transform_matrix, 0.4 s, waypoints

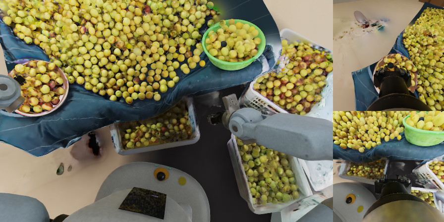R 427 -173 418, 26 20 -95, 52 -85 -4, 42. L 355 617 530, 28 50 -82, 87 -50 0, 28. Camera 175 -23 1357, 24 5 -97, 21 -98 0
right matrix: 0.812 0.523 0.259 0.427 0.486 -0.851 0.198 -0.173 0.324 -0.036 -0.945 0.418; gripper: 0.042
left matrix: 0.409 0.868 0.282 0.355 0.709 -0.497 0.500 0.617 0.574 -0.004 -0.819 0.530; gripper: 0.028

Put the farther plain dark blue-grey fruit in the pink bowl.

right matrix: 0.811 0.524 0.258 0.427 0.486 -0.851 0.199 -0.174 0.324 -0.036 -0.945 0.418
left matrix: 0.410 0.867 0.283 0.359 0.709 -0.498 0.499 0.623 0.574 -0.004 -0.819 0.521; gripper: 0.023
